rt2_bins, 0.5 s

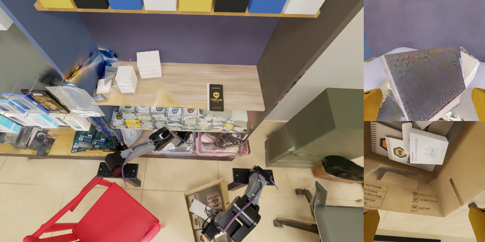R -262 -209 294, -30 -21 -93, 53 -85 2, 93. L 446 100 239, 85 52 -9, 52 -85 -3, 93. Camera -187 8 1464, 46 2 -89, 5 -100 0

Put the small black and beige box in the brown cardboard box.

0 128 128 128 128 128 128 0 131 119 128 108 122 115 0
